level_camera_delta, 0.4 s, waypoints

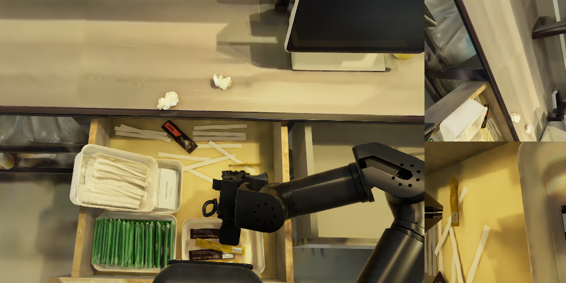R 66 988 220, 10 89 44, -99 5 11, 0. L -540 706 131, 41 59 70, 86 2 -52, 105. Camera 904, 0 95 31, 100 0 0

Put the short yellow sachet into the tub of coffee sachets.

R501500504499507500515
